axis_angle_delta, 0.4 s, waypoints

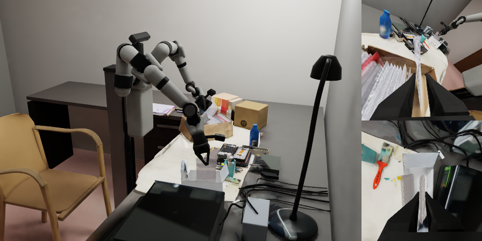R 468 -340 156, 34 -8 -94, 27 -95 18, 13. L 266 349 156, 47 -83 -29, -65 -55 53, 24. Camera 832 -1654 846, -32 88 -34, 94 34 0

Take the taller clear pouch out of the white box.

right position: 0.1 0.1 0.2; rotation: -0.09 -0.14 0.99 0.5; gripper: 0.0
left position: 0.0 0.2 0.1; rotation: 0.24 0.54 -0.81 0.2; gripper: 2.4
